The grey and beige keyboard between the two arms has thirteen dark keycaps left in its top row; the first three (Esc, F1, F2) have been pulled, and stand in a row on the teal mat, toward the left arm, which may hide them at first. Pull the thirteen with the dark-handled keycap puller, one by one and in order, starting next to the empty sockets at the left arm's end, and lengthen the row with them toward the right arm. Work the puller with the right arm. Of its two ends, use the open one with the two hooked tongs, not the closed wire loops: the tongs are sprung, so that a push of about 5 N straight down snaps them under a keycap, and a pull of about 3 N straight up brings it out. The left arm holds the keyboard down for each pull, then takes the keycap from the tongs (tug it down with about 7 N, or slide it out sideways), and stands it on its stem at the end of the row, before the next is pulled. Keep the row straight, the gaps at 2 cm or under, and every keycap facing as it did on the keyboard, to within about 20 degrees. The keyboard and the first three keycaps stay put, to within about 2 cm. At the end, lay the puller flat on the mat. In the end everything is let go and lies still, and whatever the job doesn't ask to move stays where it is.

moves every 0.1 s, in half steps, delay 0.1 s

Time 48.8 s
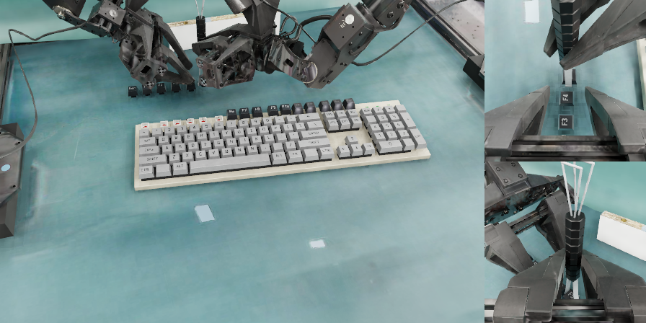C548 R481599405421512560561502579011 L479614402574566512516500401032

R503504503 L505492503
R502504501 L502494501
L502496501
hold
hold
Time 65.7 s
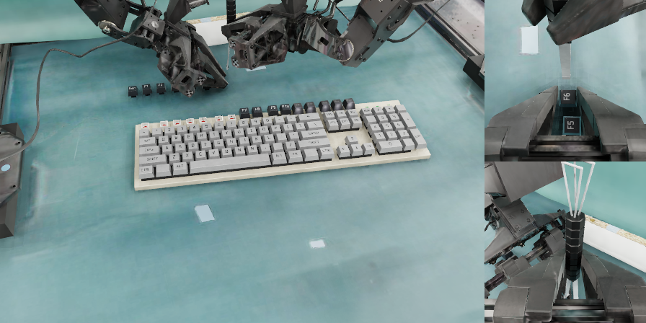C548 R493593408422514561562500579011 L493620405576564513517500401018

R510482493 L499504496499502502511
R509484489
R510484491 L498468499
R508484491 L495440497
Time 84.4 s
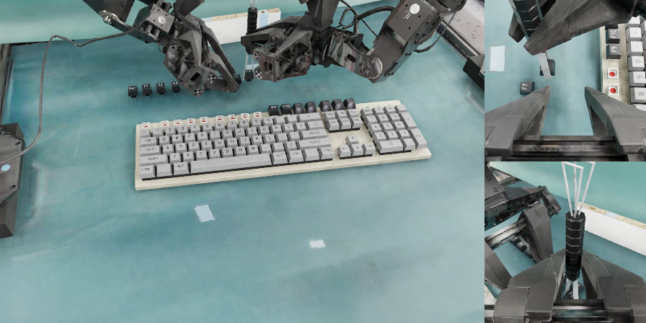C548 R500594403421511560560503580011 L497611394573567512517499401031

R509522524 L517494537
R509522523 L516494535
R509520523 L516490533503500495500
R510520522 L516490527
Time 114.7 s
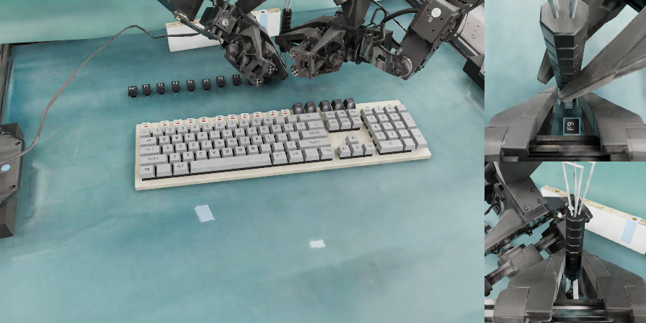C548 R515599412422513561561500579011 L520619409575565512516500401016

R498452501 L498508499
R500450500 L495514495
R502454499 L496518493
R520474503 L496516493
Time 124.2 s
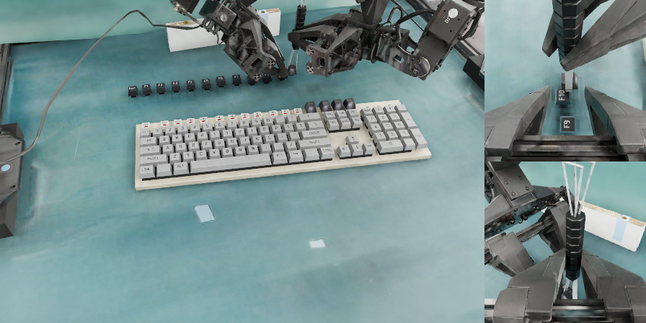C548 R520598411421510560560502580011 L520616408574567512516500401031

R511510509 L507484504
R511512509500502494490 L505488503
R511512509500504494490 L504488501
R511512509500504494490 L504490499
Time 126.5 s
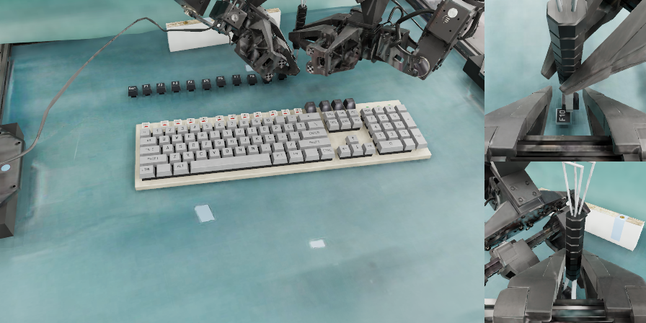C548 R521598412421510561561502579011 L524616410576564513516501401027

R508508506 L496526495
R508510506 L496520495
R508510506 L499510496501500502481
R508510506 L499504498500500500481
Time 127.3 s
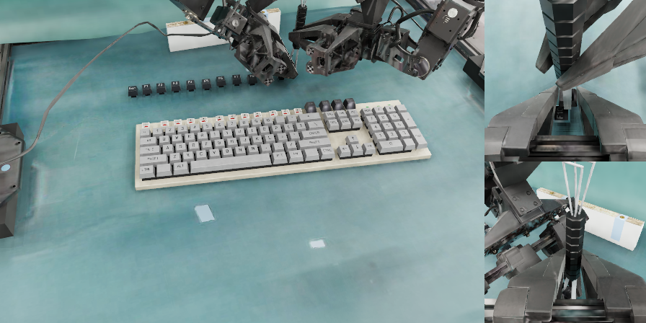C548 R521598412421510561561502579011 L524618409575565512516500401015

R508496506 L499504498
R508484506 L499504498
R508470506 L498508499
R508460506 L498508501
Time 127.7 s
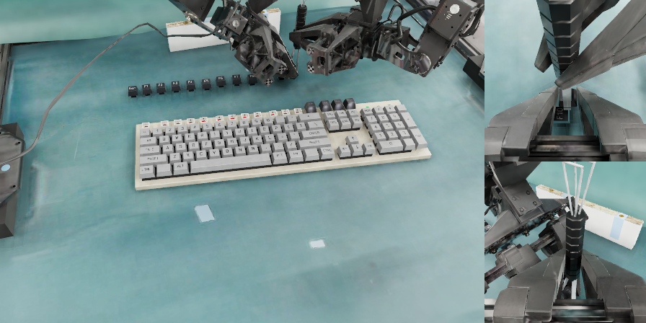C548 R521598412421513560561500579011 L524618409575565512516500401015

R508456506 L507510504
R508466506 L513508511
R508478506 L521500515
R512482505 L516494512
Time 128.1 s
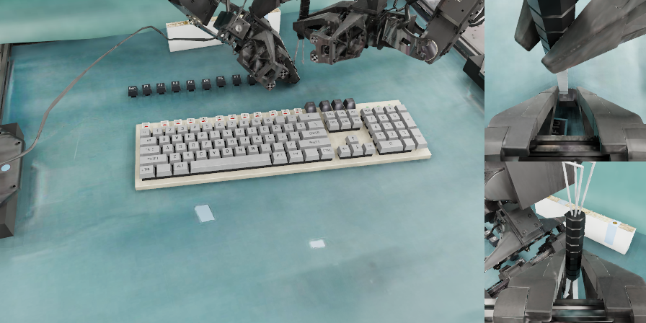C548 R522593412422513561562499579011 L525621409575566512515500401015

R516484504 L510492507
R518486503 L507490504
R520486505 L505490503
R519486501 L505490503
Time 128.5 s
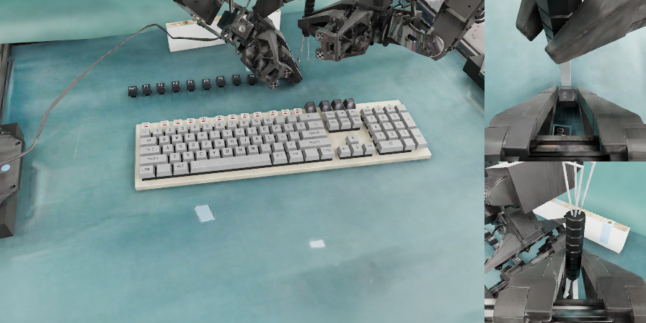C548 R524593413422514561562499579011 L526621410574566512515500401015

R513486501 L505490503
R506488500 L505490503
R504488499 L502492501
R502488499 L502492501
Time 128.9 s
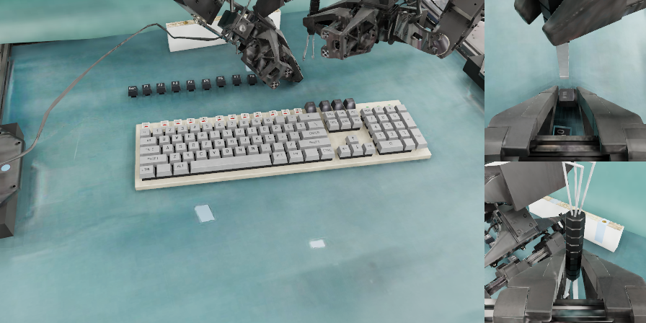C548 R526592414423514562562498578011 L527621410575566512516500401015

R502488499 L502492501
R501488498 L502494499
R501494498 L501494502
R502496499 L501494502
L501494502
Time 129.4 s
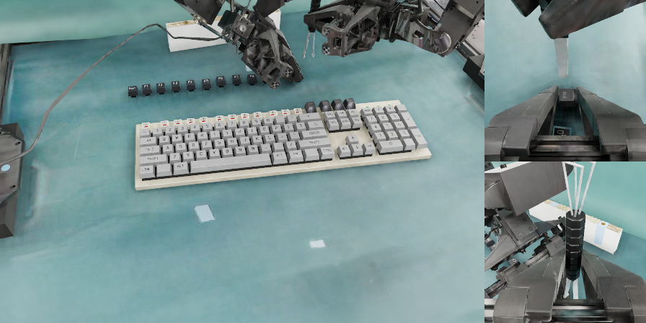C548 R526591414423513562562499578011 L527621410575566512516500401015

L501494502
L501494502
L501494502
L501494502
L502496499
hold
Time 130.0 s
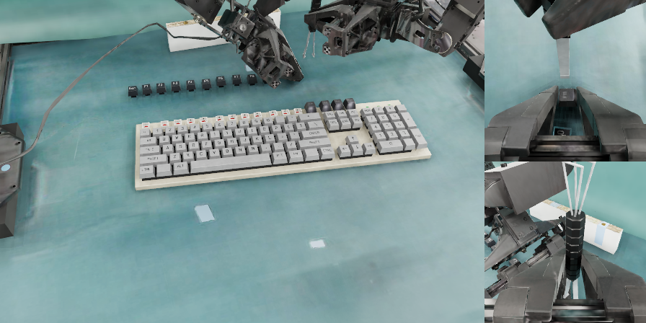C548 R527591414422513562562500578011 L527620410575565512516500401015

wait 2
L500502500
L500506500
R501500498 L500508500
L500510500
R506500498 L499510498
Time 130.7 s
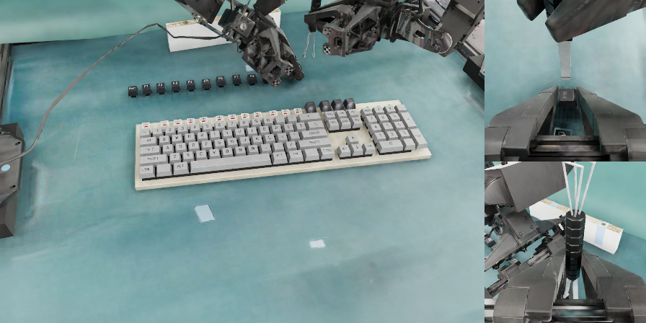C548 R527591414422513562562500578011 L527620411575565513517500401015

R508498498 L499514496
R510498497 L499514496499502502518
R509498495 L497514497499500502518
R508498498 L496514499499500502512
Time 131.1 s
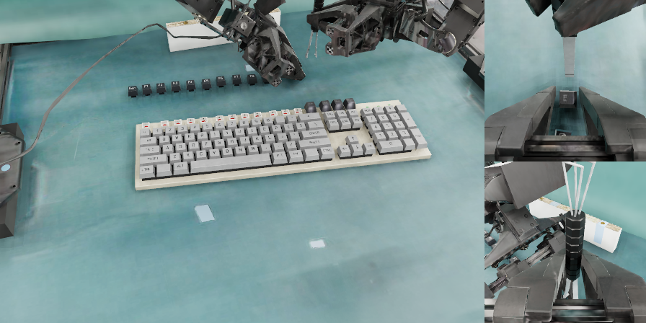C548 R528591413422513562562500578011 L527620411575565513516500401025

R508498498 L496514499
R508500500 L494484493
R506500498 L491456490
R504500499 L491438490
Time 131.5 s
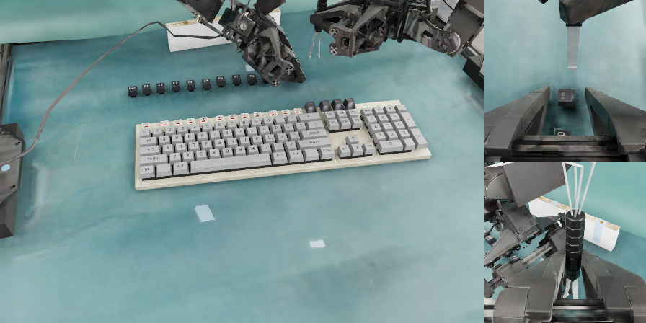C548 R529590413422513562562500578011 L527619410575565512517499401032

R501500487 L488448464
R497500476 L482472437
R495500466 L483486418
R490498459 L483490411
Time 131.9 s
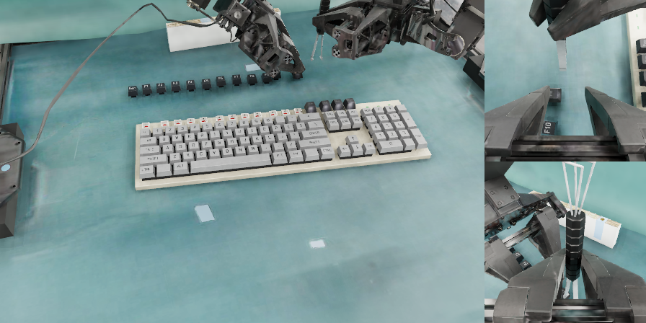C548 R530591411422513562562500578011 L525612404575565512516500401032

R487500456 L480494414
R485502454 L478496417
R485504456 L478498417498498501500
R487504456 L478500415
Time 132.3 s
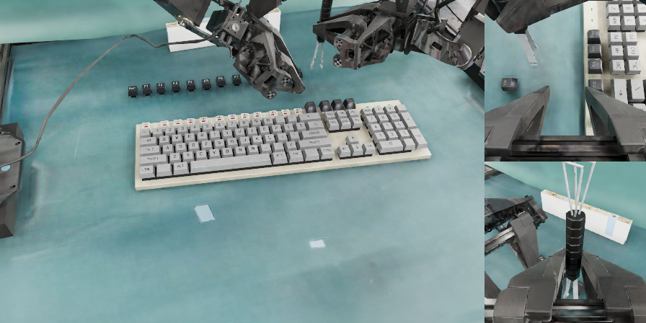C548 R529590403422513561562501578011 L524610389575565512515501401032

R487504456 L476502415
R484506452 L476506415
R485506456 L477512421
R488504464 L479514433
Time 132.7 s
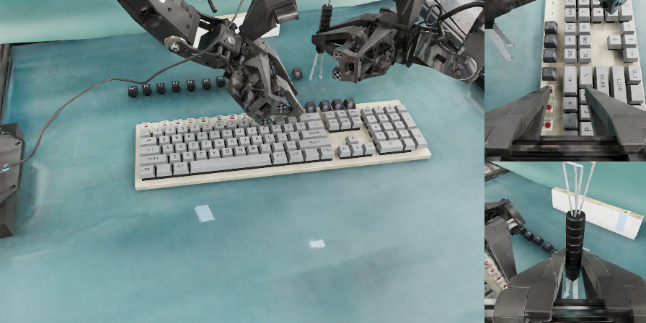C548 R527590396422513562562501578011 L521609375576564512514502401032

R489504470 L481514447
R490504480 L485510469
R489506476 L488512487
R488508474 L491514496
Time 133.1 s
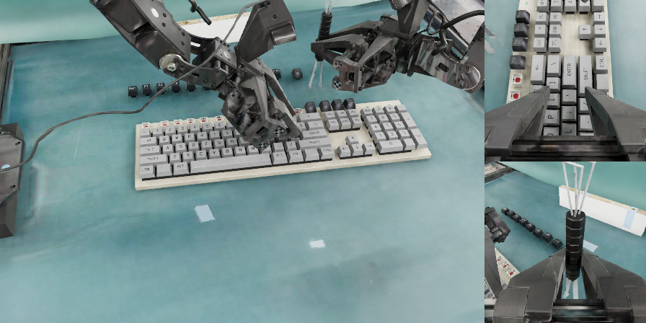C548 R526590391422513562562501578011 L520610366575564512516501401032

R490510472 L491518498
R491510476 L489522499
R491508484 L489524497
R493508490 L487530498500502506500
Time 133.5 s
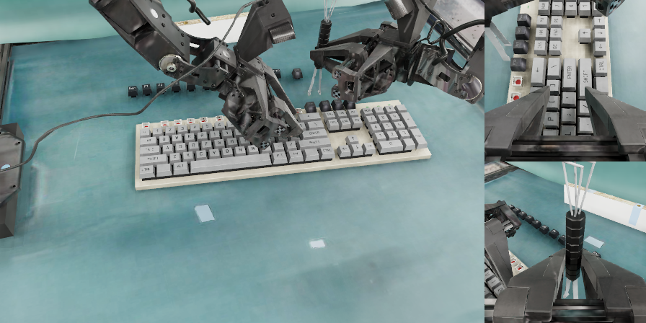C548 R526591388422513562562501578011 L520610366577563513516500401032

R494512493 L485538498500502506500
R495514495 L485540500500502506500
R493514496 L486538502
R493508496 L484534502500502506500
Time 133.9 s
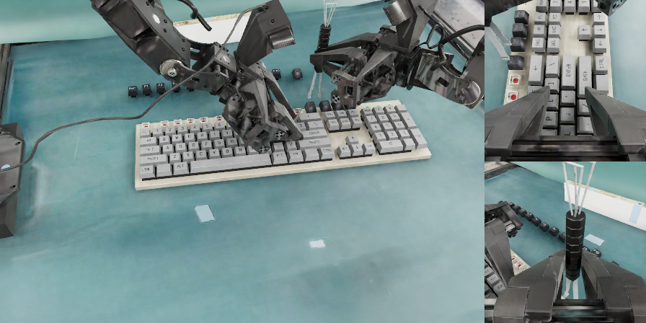C548 R526592387423513562562500578011 L520612366577563512516500401032

R493506496 L487526504
R492504494 L485524504
R492504494 L484526502498498507500
R493502496 L484526502497498505500
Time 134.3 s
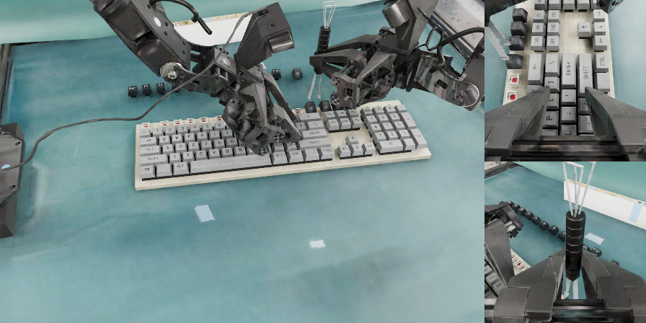C548 R526593387423513562562500578011 L520613366577563512514501401032

R493502496 L484526502498498507500
R495504497 L488518501
R498502499 L492512500
L492512500
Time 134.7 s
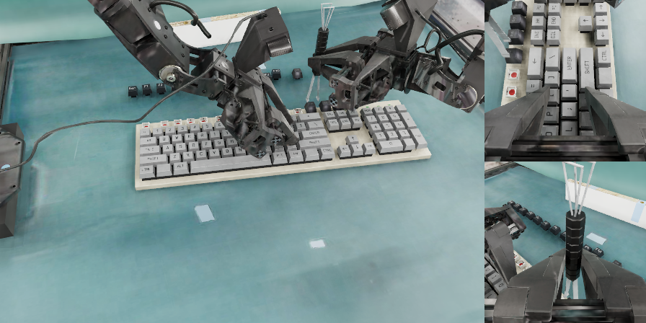C548 R525593387422513562562499578011 L519614366576564512515501401032

L494508502
L494508502
L494498502
L494486502
L495466504
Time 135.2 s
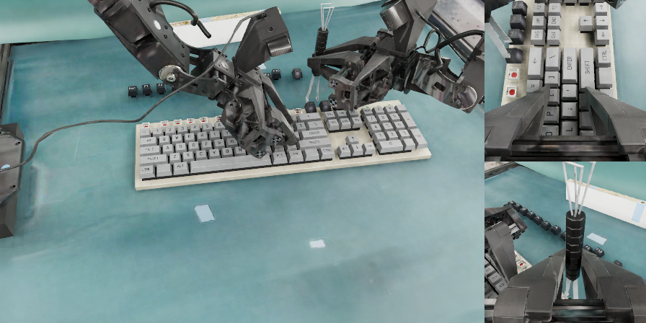C548 R525593387422513562562500578011 L519614366576564512515500401032

L496446509
L499448540502500499500
L501456562502502501500
L508464556506504498500
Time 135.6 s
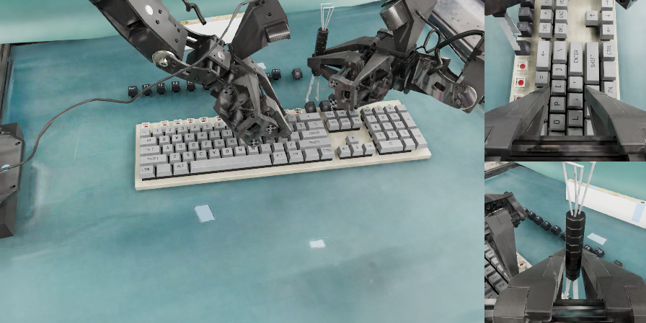C548 R525593387422513562562500578011 L516612369572569511517497402032

L511464559508506500500
L511466561506506500500
L510470551508506500500
L507472562509506502500
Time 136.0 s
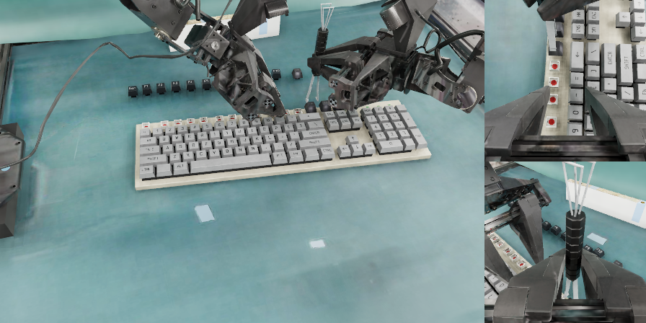C548 R525593387422513562562500578011 L515611379569571510518497402032

L507474569505506505500
L505486584506506507500
L501498589507506509500
L502502580506504507500
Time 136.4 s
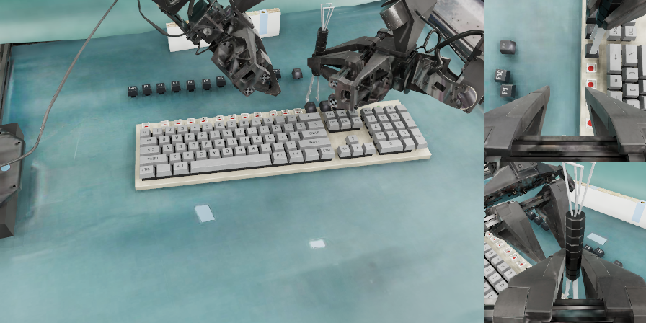C548 R525593387422513562562500578011 L513610391566575509517497401032

L506496559505502503500
L511494547
L512494540506502498500
L511494538504502501500
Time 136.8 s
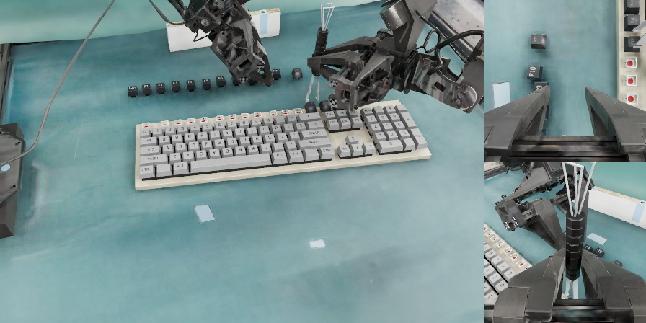C548 R525593387422513562562500578011 L512614400562578509516498401032

L512490536
L511488532
L512488528
L512486528503498497500
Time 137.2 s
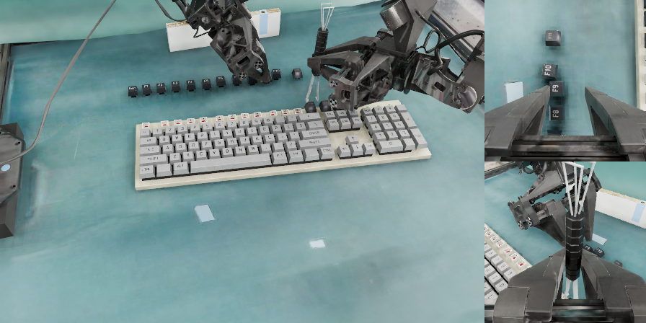C548 R525593387422513562562500578011 L511616404561579508516498401032

L514486527
L513486525
L515484523505500496500
L516480518505500496500
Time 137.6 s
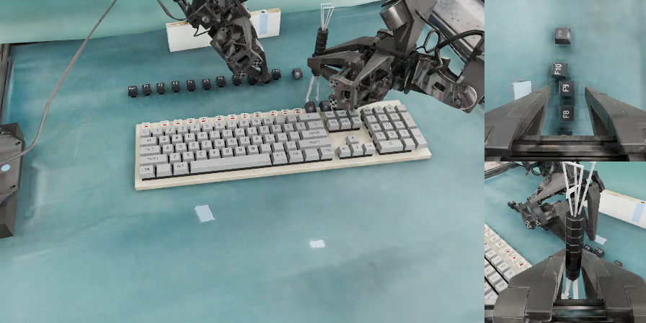C548 R525593387422513562562500578011 L511617407560580508516498401032

L516478512505500496500
L515478510505500495500
L515478510505500495500
L515478510505500495500
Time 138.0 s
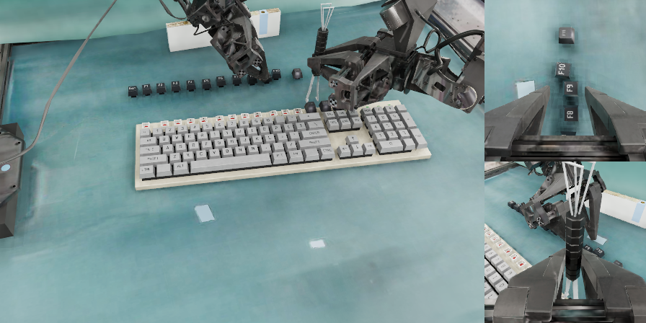C548 R525593387422513562562500578011 L511617408559580508516498401032

L512482507
L508486506
L506490500
L504490501
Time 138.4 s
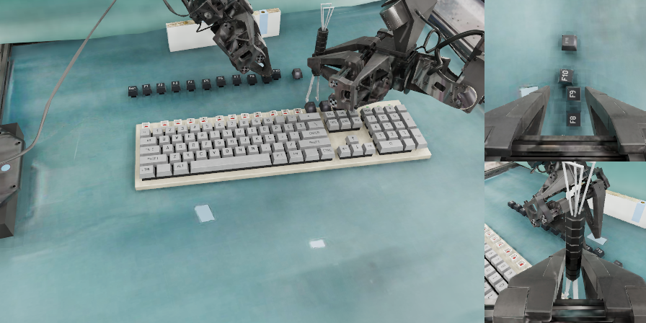C548 R525593387422513562562500578011 L512616409560579509516499401032

L502492501
L502492501
L504492499
L502494499
L502494501
L501496502
hold
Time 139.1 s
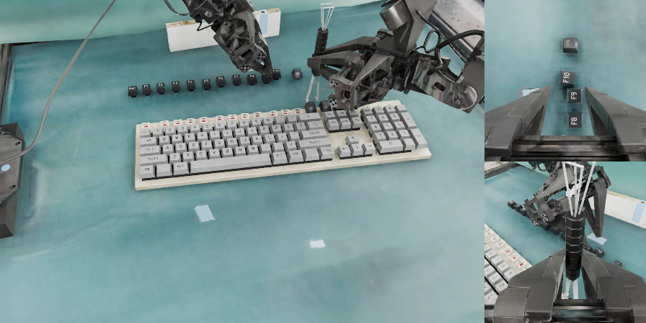C548 R525593387422513562562500578011 L512616409561579509516499401032

hold
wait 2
L511514501
L520526505
L517530501
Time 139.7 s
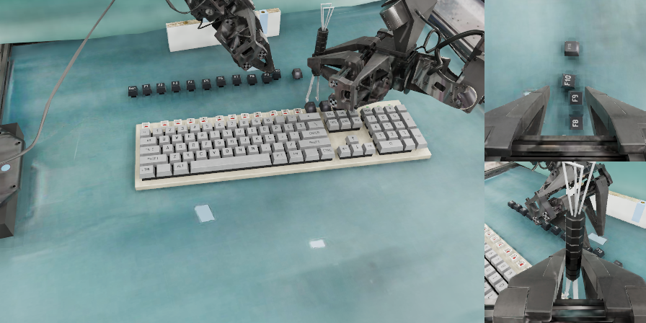C548 R525593387422513562562500578011 L514615410562578510516500401032

L514542498
L514544498
L510538497
L507534496
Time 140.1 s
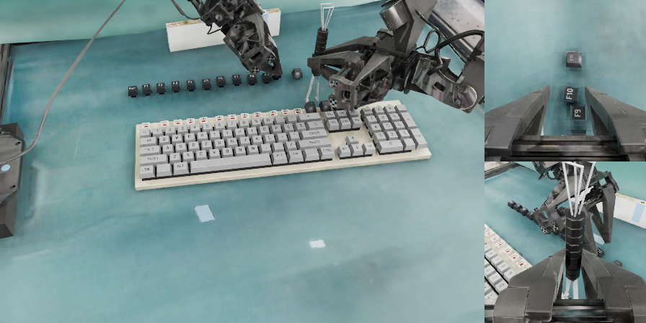C548 R525593387422513562562500578011 L517617411562578510516500401032

L506530498
L503528497497500503494
L499524496497500503494
L496522495
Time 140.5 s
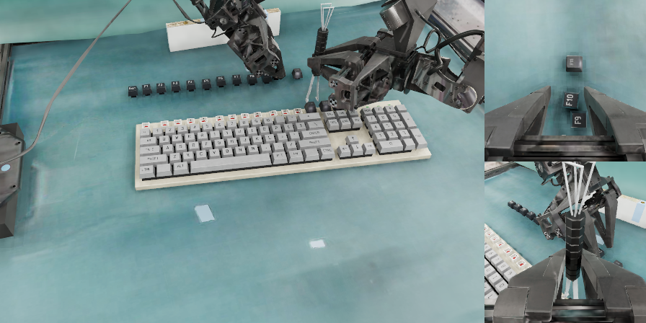C548 R525593387422513562562500578011 L518619411562578510516500401029

L496524495
L496524495
L496524495
L499516496499502502482
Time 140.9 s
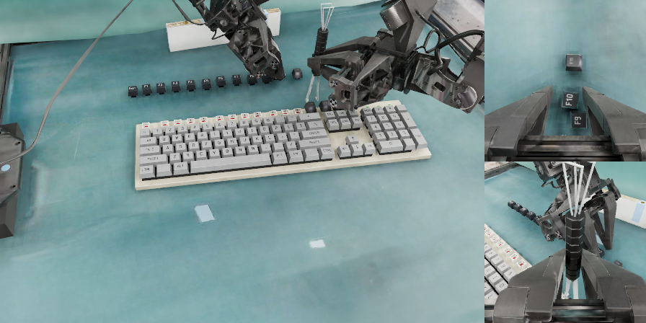C548 R525593387422513562562500578011 L518620411562578510516500401027

L499508496501502502482
L498504499501500502491
L499504498500500500494
L499504496500500500494
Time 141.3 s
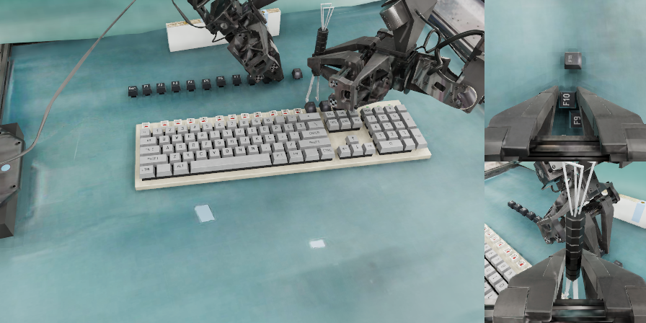C548 R525593387422513562562500578011 L518621411561578510516500401015

L498504499500500500494
L498502499
L498502499
L498498499
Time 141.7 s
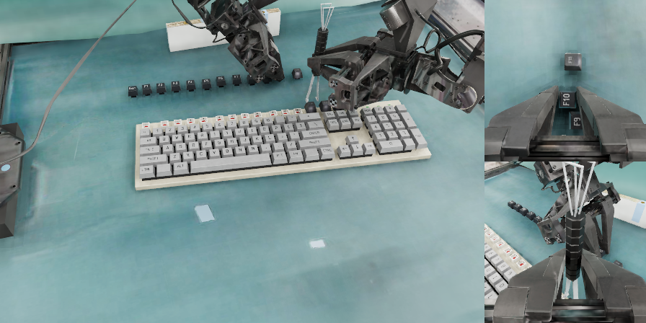C548 R525593387422513562562500578011 L518621411562578510516500401015

L498492499
L503490497
L509488495
L509490495
L513490494
